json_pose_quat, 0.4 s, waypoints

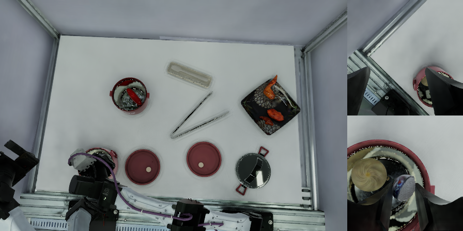R 199 287 67, 62 43 -66, 69 -70 19, 36. L 170 488 256, 44 46 -77, 72 -69 0, 89. Camera 197 -1 1009, 21 1 -98, 6 -100 0
{"right": {"position": [0.199, 0.287, 0.067], "rotation": [0.072, -0.827, -0.382, -0.407], "gripper": 0.036}, "left": {"position": [0.170, 0.488, 0.256], "rotation": [0.131, -0.865, -0.372, -0.311], "gripper": 0.089}}

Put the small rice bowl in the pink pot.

{"right": {"position": [0.197, 0.292, 0.077], "rotation": [0.079, -0.823, -0.379, -0.416], "gripper": 0.000}, "left": {"rotation": [0.132, -0.865, -0.371, -0.310], "gripper": 0.090}}
